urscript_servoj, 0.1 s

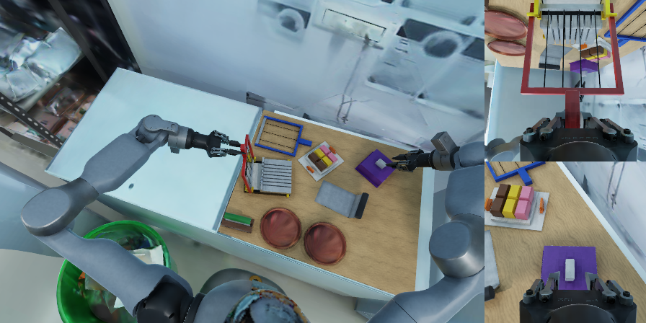R joints -129 -62 46 34 96 -5 -70, 698 -350 126, 24 41 -88, 87 -49 1, 39. L joints 111 18 -71 -91 92 6 -62, 492 188 265, 22 -94 -24, 97 23 0, 22. Camera 104 57 1068, 39 14 -91, 33 -95 0
servoj([-2.2557, -1.0758, 0.8053, 0.5926, 1.6811, -0.0796, -1.2254]) # right
rq_move(159) # right
servoj([1.9455, 0.3066, -1.2313, -1.5891, 1.6078, 0.1108, -1.0742]) # left
rq_move(201) # left

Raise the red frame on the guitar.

servoj([-2.2578, -1.0745, 0.8026, 0.5968, 1.6796, -0.0831, -1.2257]) # right
servoj([1.9476, 0.2864, -1.2270, -1.5675, 1.6110, 0.1222, -1.1085]) # left
rq_move(142) # left
